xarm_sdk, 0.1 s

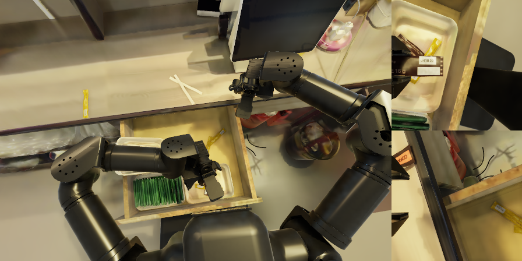R 534 -218 53, 23 -10 -97, 37 93 -1, 41. L 200 -9 -23, -38 -8 -92, -23 97 1, 27. Camera 202 32 772, 26 -4 -96, -15 -99 0
right.set_servo_cartesian([534.3, -217.9, 52.8, -179.6, 14.8, 158.3])
right.set_gripper_position(334)
left.set_servo_cartesian([200.5, -9.1, -22.9, 179.2, -22.8, -166.3])
left.set_gripper_position(219)

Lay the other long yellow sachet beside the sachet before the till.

right.set_servo_cartesian([486.7, -176.6, 30.5, -178.5, 10.5, 148.6])
right.set_gripper_position(332)
left.set_servo_cartesian([216.5, 11.2, 33.2, 180.5, -22.8, -151.5])
left.set_gripper_position(136)
